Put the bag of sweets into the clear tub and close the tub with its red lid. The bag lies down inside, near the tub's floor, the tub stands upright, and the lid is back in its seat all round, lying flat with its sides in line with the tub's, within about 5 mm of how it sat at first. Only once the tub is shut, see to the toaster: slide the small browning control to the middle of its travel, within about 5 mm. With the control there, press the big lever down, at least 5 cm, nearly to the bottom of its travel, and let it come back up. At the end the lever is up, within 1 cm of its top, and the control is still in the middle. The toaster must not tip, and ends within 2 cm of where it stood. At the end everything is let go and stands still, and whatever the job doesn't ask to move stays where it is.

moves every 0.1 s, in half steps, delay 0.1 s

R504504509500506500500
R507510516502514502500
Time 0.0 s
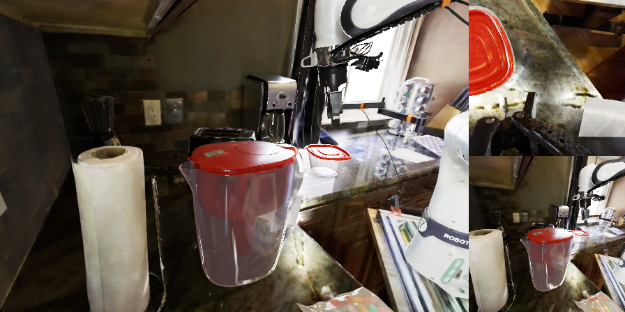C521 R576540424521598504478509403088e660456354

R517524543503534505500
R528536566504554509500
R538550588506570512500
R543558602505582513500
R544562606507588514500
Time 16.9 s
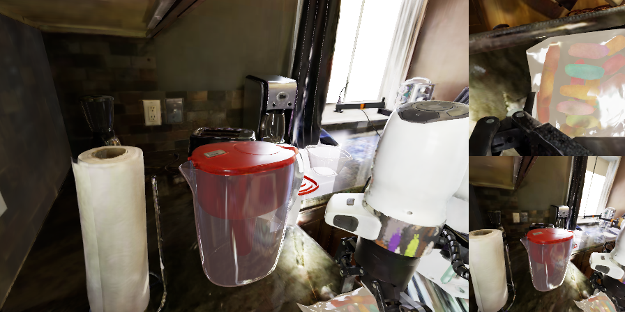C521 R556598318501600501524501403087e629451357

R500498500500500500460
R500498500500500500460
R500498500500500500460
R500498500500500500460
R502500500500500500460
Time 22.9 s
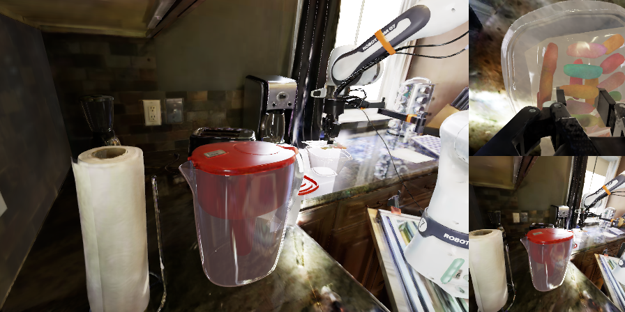C521 R594570471501600500497500400036e646452376

hold
hold
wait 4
R500514498499506504490
R502526498500510508490
R503552497498512516490
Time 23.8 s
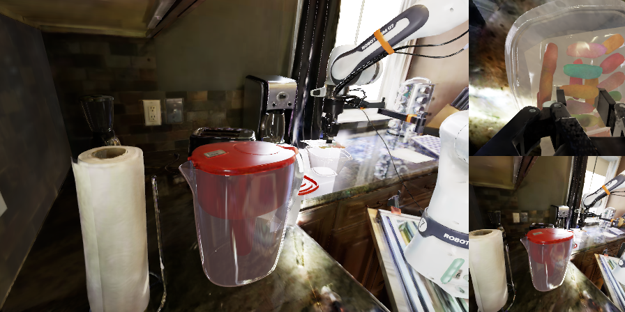C521 R594570472500600500497500400036e645452376

R504574493500512520490
R502586490499508522490
R503590488499504522490
R500576490500500516490
R500564490500500510490
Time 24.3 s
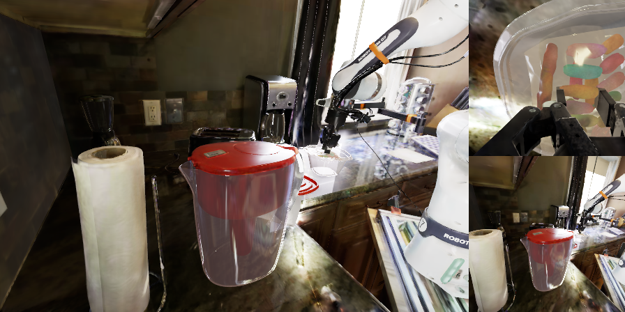C521 R594582472486599500490499400036e642453380

R498552491
R498548491
R498542491
R502538492
R502528490
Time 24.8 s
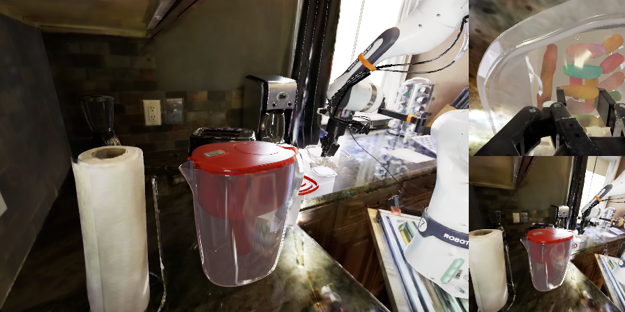C521 R593590472482598501490499401036e635453384

R504520491
R505514489
R505512489
R505512489
R505512489
R505512489
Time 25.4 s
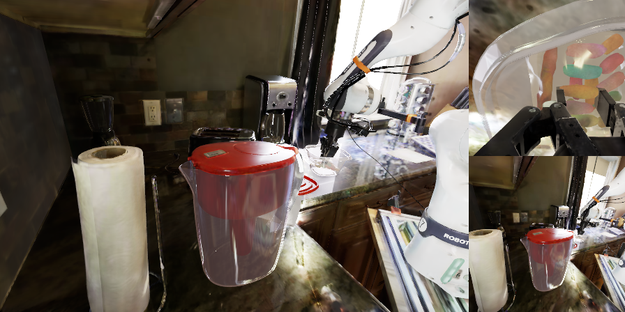C521 R593591472482598501490499400036e631453385

R505512489
R505510489
R505510489
R505508489
R504508491
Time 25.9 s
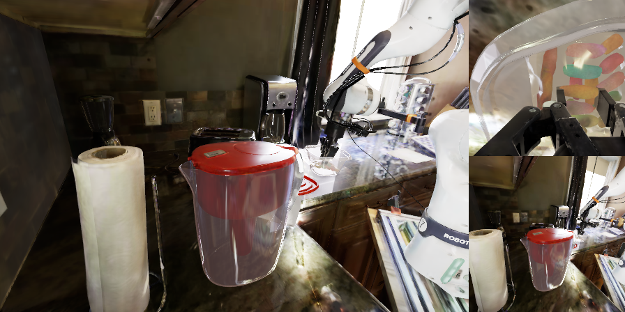C521 R593592472483598501491500400036e630453385

R506506491
R506506491
R504506493
R504504493
R503504495
R503504495
R503502495
R503502497
R503502497
R503502497
R503502497
R503502497
R503502497
R503502497
R503502497
R503502497
R503502497500500500514
R503502497500500500512
R503500497500500500512
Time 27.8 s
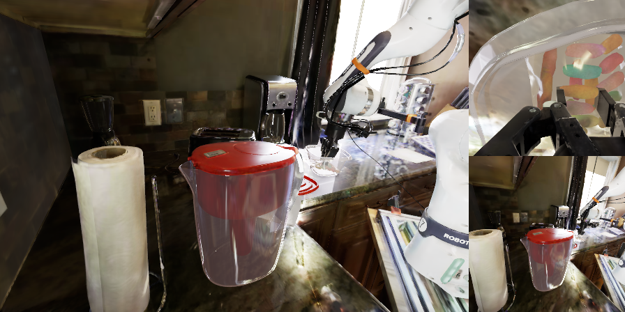C521 R593593471483599501491499400038e630453385

R502498498500500500506
R500482502500498498500
R500466502499498494500
R498424502499500487500
R493386503498502483500
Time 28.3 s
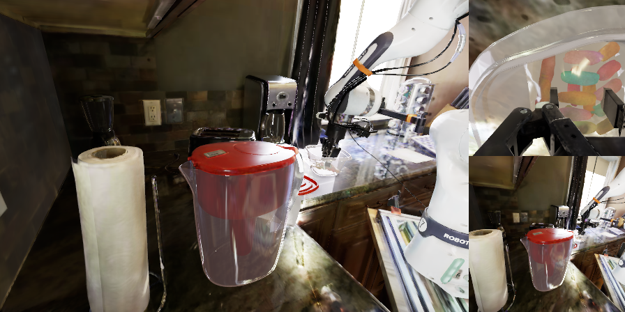C521 R595593470487599500492499400048e632453384

R483362504500504484540
R476350507502506484540
R461374489503526488538
R447402472503544495529
R420434445503566497519
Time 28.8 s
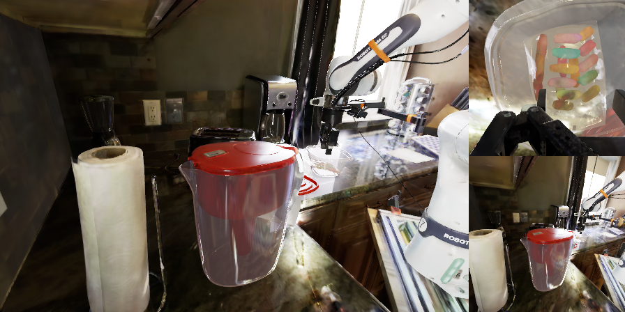C521 R592578468499600498491498400069e642452378

R400454424503578497510
R385466409502588498500
R377472399502592498500
R388482407502592502500
R399492420502590502500
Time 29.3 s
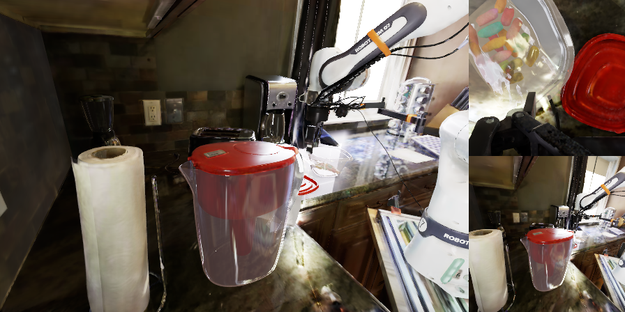C521 R574573454501600499448500414088e642452374

R421518443503570505500
R433544462503550505500
R453564481503530505500
R464572494502518502500
R472556504502512502500
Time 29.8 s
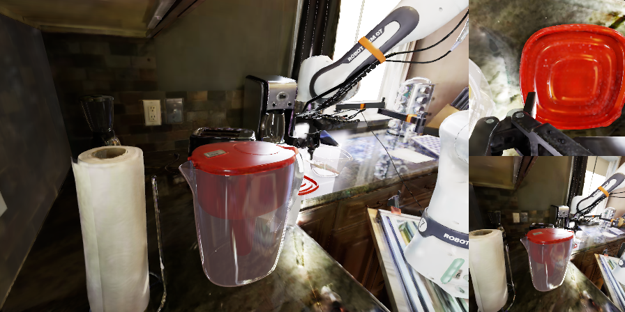C521 R560582440501600499420500441088e634451374

R475536509503508503500
R475512511503506505500
R475494511503506505500
R475482509503504505500
R475478509503504507500
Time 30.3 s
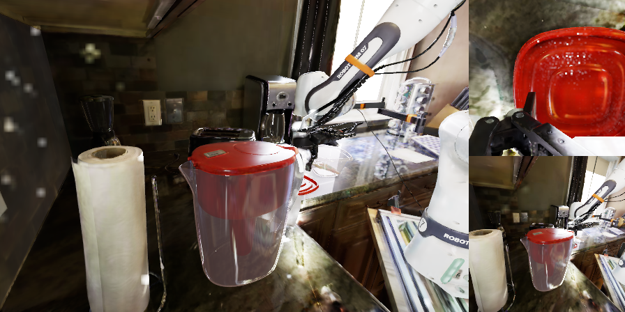C521 R560591439502600499418501443088e626452377

R475476509503504507500
R475476509503504507500
R478478505501504504500
R483480504
R489486502
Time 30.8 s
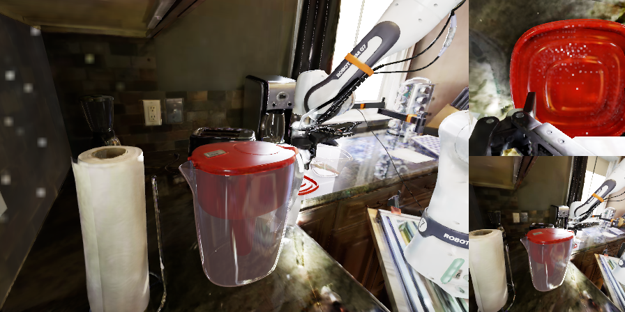C521 R558590440500600500417500444088e626451377

R497492497
R503498497
R505500495
R505500497
R504500499
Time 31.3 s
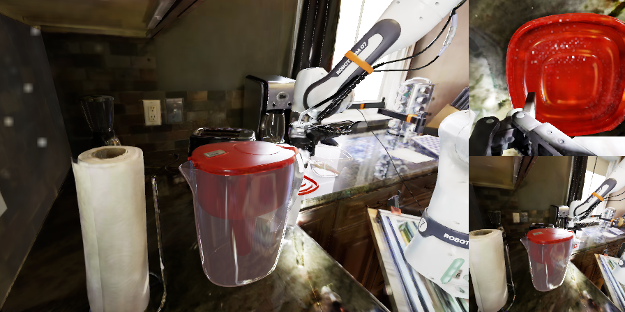C521 R557588440499600500417500444088e627451377

hold
hold
hold
R500514502
R499528504
R499546506500498500500
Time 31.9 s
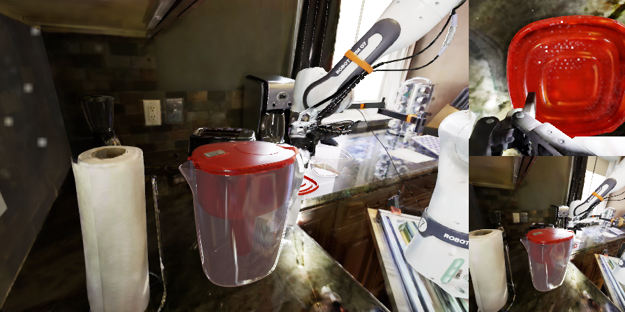C521 R557589440500600500417500445088e626452377

R496562509
R495566513504494499500
R495566513504492499500
R497558514504494501500
R497548512504494501500
